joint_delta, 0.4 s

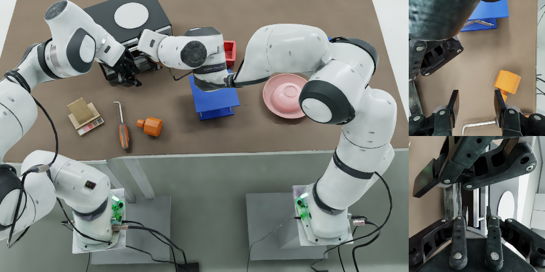R joints 40 16 10 -108 -65 171 -11, 454 220 221, 57 54 -62, 59 26 76, 31. L joints -26 -41 6 -152 -22 120 78, 340 227 217, 3 -42 -91, -100 -8 0, 45. Camera -317 18 1165, 42 0 -91, -2 -100 -1

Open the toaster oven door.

R510572479565463511522501 L500500500500500500500499
